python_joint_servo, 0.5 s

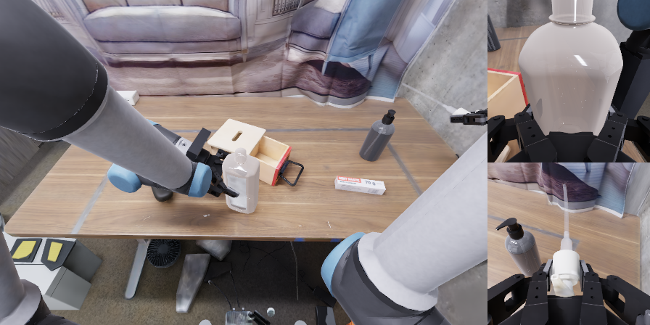R joints -243 -77 112 -134 -39 -78, 538 -582 224, 74 27 -62, 34 -94 0, 30. L joints -196 -66 129 -153 -155 91, 406 42 103, -25 -87 -43, -96 27 0, 68. Camera 5 22 601, 69 1 -72, 0 -100 -1
right.servo_j([-4.236, -1.341, 1.952, -2.343, -0.674, -1.367])
right.gripper.move(0.030)
left.servo_j([-3.412, -1.147, 2.258, -2.670, -2.706, 1.580])
left.gripper.move(0.068)

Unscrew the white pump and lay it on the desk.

right.servo_j([-4.236, -1.045, 2.045, -2.731, -0.674, -1.368])
right.gripper.move(0.000)
left.gripper.move(0.029)
